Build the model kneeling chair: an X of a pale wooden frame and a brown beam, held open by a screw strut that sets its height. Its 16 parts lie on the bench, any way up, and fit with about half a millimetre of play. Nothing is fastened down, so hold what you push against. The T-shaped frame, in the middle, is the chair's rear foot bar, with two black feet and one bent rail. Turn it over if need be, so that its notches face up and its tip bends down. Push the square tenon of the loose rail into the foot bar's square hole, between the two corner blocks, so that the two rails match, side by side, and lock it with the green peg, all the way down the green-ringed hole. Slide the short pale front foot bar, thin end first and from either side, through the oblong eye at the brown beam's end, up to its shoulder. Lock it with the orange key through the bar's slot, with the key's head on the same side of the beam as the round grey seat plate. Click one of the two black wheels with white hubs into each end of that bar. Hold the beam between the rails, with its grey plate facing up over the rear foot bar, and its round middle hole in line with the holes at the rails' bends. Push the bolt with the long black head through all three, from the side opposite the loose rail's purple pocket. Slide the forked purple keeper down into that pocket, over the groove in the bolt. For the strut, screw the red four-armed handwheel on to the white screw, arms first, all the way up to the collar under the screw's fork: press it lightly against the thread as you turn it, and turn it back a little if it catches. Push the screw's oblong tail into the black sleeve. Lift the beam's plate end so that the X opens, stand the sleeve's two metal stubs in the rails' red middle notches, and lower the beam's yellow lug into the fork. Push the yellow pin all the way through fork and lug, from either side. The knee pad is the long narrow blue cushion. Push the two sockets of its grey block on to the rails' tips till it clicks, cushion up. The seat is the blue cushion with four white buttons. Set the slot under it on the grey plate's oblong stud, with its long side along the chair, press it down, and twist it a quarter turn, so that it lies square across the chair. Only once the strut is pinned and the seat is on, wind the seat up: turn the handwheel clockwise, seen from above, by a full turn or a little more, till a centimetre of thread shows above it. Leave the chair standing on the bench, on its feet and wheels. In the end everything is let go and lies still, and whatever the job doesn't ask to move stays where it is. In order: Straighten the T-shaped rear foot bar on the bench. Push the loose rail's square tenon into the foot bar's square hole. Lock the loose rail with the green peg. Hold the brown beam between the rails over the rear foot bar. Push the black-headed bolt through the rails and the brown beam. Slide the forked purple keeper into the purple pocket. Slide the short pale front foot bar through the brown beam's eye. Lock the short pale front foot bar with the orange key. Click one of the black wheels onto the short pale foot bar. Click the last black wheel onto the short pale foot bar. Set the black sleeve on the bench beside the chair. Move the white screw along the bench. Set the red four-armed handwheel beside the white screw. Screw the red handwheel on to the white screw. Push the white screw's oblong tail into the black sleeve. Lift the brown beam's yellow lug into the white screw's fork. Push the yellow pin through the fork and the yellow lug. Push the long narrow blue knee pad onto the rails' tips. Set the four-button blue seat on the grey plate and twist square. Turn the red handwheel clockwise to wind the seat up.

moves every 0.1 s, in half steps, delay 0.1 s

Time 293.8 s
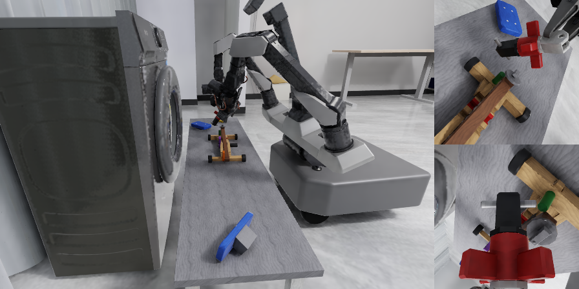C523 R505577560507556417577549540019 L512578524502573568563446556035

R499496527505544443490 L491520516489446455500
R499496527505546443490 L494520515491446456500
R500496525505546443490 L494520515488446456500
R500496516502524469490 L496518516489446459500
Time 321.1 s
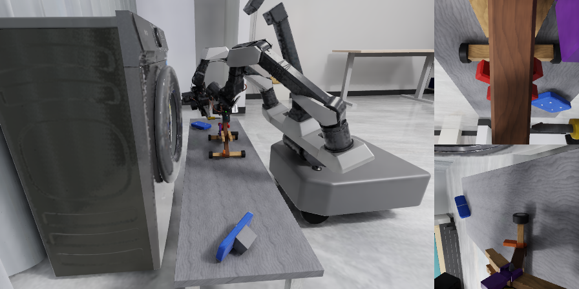C523 R489580538530551419496585552012 L507575541497554584400501496032

L498504503
hold
hold
hold
L500500500500500500467
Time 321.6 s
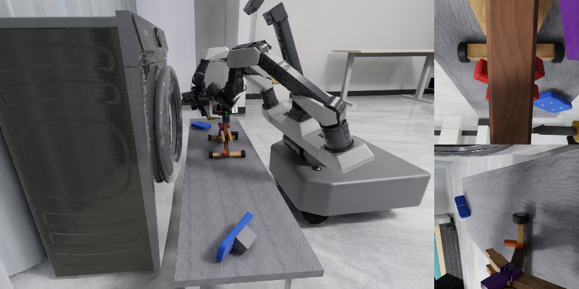C523 R489580538530551419496585552012 L507576542497554584400501496032

L500500500500500500467
L500500500500500500482
L500500500500500500482
L500500500500500500481
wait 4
R501502503499506497490
R501504507501510494490
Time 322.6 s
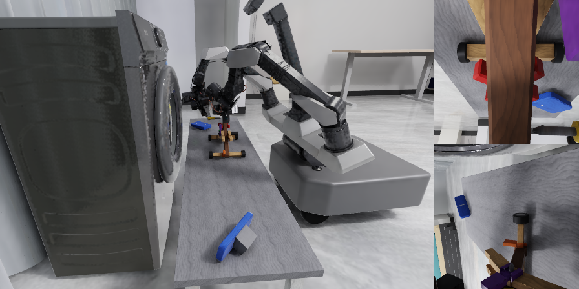C523 R489580538529550418498586552012 L507576542497554584400501496019

R506504506500506496490
R508500502
R507500499
hold
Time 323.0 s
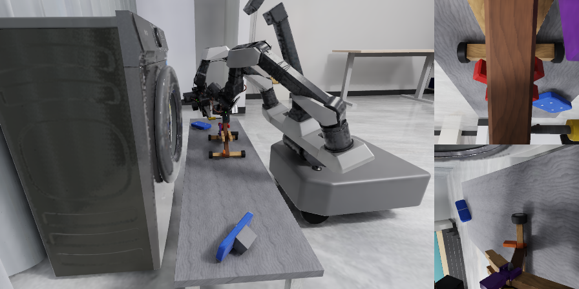C523 R490581539528550418501586552012 L507576542497554584400501496019

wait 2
R500498500
hold
R504498500
R512500500
R509500500
